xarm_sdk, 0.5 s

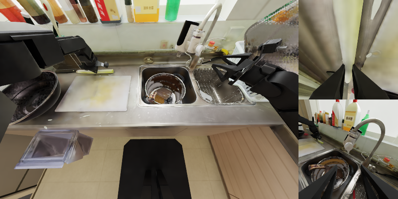R 520 -267 391, 81 57 -12, 58 -79 18, 59. L 715 421 191, 23 25 -94, -97 0 -24, 16. Base. Camera 219 24 615, 50 1 -86, -1 -100 -1
right.set_servo_cartesian([520.3, -266.7, 391.4, 123.9, -77.7, 91.7])
right.set_gripper_position(499)
left.set_servo_cartesian([715.1, 420.6, 191.2, -165.8, 14.0, -86.6])
left.set_gripper_position(135)
base.move(0.0, 0.0, 0.0)

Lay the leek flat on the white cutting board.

right.set_servo_cartesian([520.4, -266.7, 391.3, 123.9, -77.6, 91.8])
right.set_gripper_position(513)
left.set_servo_cartesian([695.3, 424.3, 227.5, -166.1, 14.9, -86.1])
left.set_gripper_position(91)
